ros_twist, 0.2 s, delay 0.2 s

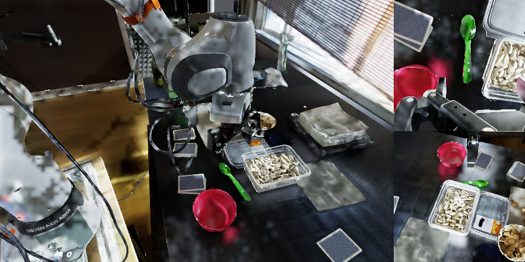R 459 -92 155, 10 -1 -99, 99 -7 10, 88. Camera 164 -395 579, 38 66 -65, 85 -53 -3

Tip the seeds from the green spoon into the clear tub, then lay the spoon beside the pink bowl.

finished: true
